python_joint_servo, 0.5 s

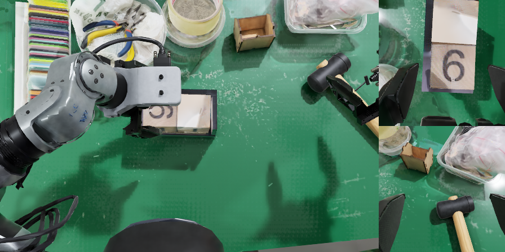R joints -38 -75 -30 -11 38 86 56, 309 -269 152, 72 35 -60, 40 -92 -5, 82. L joints -117 57 -77 -2 -57 54 -63, 277 23 103, -4 -50 -87, -100 5 1, 72. Camera 130 -7 746, 18 -3 -98, -5 -100 2
right.servo_j([-0.659, -1.302, -0.522, -0.185, 0.655, 1.495, 0.970])
right.gripper.move(0.082)
left.servo_j([-2.046, 0.987, -1.344, -0.030, -0.999, 0.938, -1.091])
left.gripper.move(0.072)

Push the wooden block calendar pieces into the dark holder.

left.servo_j([-1.983, 0.998, -1.349, -0.077, -1.001, 0.909, -1.035])
left.gripper.move(0.059)
